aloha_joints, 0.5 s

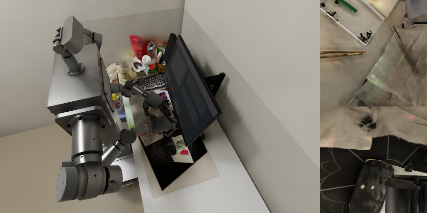R joints -132 117 -148 110 80 32 33, 337 -103 35, 1 -8 -100, -94 33 -3, 123, tips -61 -29 152, -101 -167 147, -78 -190 142, -6 -90 64. L joints -60 -112 -89 99 -74 -53 -70, 321 31 28, -22 -13 -97, 90 -42 -14, 97, tips -59 61 142, -81 170 130, -59 194 128, -11 105 32. Camera 181 -537 973, 16 55 -82, 96 -28 0
[-1.056, -1.959, -1.556, 1.723, -1.291, -0.918, -1.225, 0.76, -0.059, 0.061, 0.142, -0.081, 0.170, 0.130, -0.059, 0.194, 0.128, -0.011, 0.105, 0.032, -2.312, 2.034, -2.578, 1.926, 1.405, 0.567, 0.576, 0.99, -0.061, -0.029, 0.152, -0.101, -0.167, 0.147, -0.078, -0.190, 0.142, -0.006, -0.090, 0.064]

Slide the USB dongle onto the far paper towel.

[-1.052, -1.960, -1.552, 1.728, -1.278, -0.915, -1.230, 0.77, -0.059, 0.061, 0.142, -0.081, 0.169, 0.130, -0.059, 0.194, 0.128, -0.011, 0.105, 0.032, -2.323, 2.015, -2.575, 1.952, 1.368, 0.544, 0.668, 0.92, -0.060, -0.033, 0.151, -0.099, -0.165, 0.147, -0.074, -0.184, 0.144, -0.006, -0.090, 0.064]
